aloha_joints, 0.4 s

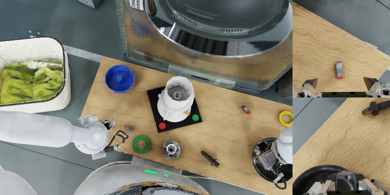R joints 49 46 -135 106 4 -6 -27, 331 -323 204, 0 0 -100, 71 71 0, 27. L joints 7 -31 78 -116 57 23 64, 307 263 173, 30 17 -94, -49 87 0, 80. Camera 105 22 1264, 31 8 -95, 26 -97 0
[0.127, -0.535, 1.364, -2.031, 0.999, 0.406, 1.121, 0.83, 0.858, 0.796, -2.360, 1.848, 0.077, -0.108, -0.464, 0.28]

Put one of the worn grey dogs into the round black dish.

[0.127, -0.535, 1.364, -2.031, 0.999, 0.406, 1.121, 0.84, 0.895, 0.701, -2.441, 1.752, -0.014, 0.027, -0.437, 0.25]
